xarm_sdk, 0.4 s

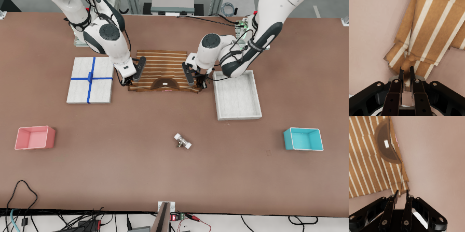R 359 -211 77, 0 0 -100, 97 -25 0, 27. L 346 163 26, 0 0 -100, -95 -32 0, 12. Camera 837 30 933, -31 0 -95, -2 100 0
right.set_servo_cartesian([359.2, -210.9, 77.3, 179.8, 0.2, 75.3])
right.set_gripper_position(264)
left.set_servo_cartesian([346.0, 163.1, 26.5, -179.8, -0.3, -71.4])
left.set_gripper_position(111)

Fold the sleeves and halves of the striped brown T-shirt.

right.set_servo_cartesian([344.2, -220.5, 49.1, 180.2, 0.1, 70.8])
right.set_gripper_position(267)
left.set_servo_cartesian([345.9, 163.1, 26.4, -179.9, -0.3, -71.5])
left.set_gripper_position(1)
